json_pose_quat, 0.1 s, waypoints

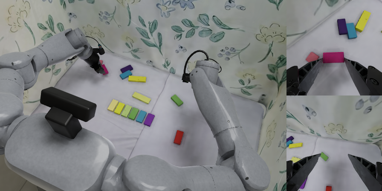R 553 -203 190, 53 7 -84, 15 -99 1, 78. L 553 292 35, 27 -24 -93, -67 -74 0, 59. Camera -103 -235 1032, 50 22 -84, 40 -92 0
{"right": {"position": [0.553, -0.203, 0.190], "rotation": [0.016, -0.957, -0.072, -0.280], "gripper": 0.078}, "left": {"position": [0.553, 0.292, 0.035], "rotation": [0.066, 0.918, -0.351, 0.173], "gripper": 0.059}}

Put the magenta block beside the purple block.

{"left": {"position": [0.554, 0.292, 0.041], "rotation": [0.066, 0.917, -0.351, 0.178], "gripper": 0.049}}
